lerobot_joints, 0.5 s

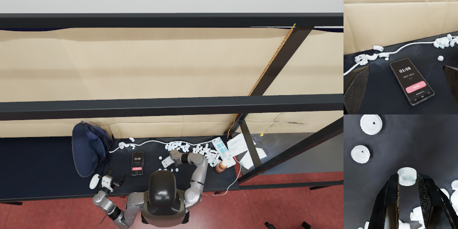R joints -97 -38 104 -6 25 41 46, 272 -68 44, 8 -3 -100, 86 51 5, 18. L joints 15 17 73 -37 -21 44 -83, 168 273 184, 89 -38 -23, -39 -92 4, 82. Camera -81 -13 1233, 53 -3 -85, -1 -100 2
{"right_j1.pos": -96.8, "right_j2.pos": -37.6, "right_j3.pos": 104.5, "right_j4.pos": -6.2, "right_j5.pos": 24.9, "right_j6.pos": 41.0, "right_j7.pos": 46.3, "right_grip.pos": 21, "left_j1.pos": 15.1, "left_j2.pos": 17.5, "left_j3.pos": 72.7, "left_j4.pos": -37.5, "left_j5.pos": -21.5, "left_j6.pos": 44.0, "left_j7.pos": -82.9, "left_grip.pos": 100}

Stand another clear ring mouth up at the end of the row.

{"right_j1.pos": -77.3, "right_j2.pos": -66.5, "right_j3.pos": 97.8, "right_j4.pos": 4.3, "right_j5.pos": 32.7, "right_j6.pos": -10.2, "right_j7.pos": 50.4, "right_grip.pos": 4, "left_j1.pos": 15.1, "left_j2.pos": 17.5, "left_j3.pos": 72.7, "left_j4.pos": -37.5, "left_j5.pos": -21.5, "left_j6.pos": 44.0, "left_j7.pos": -82.9, "left_grip.pos": 100}
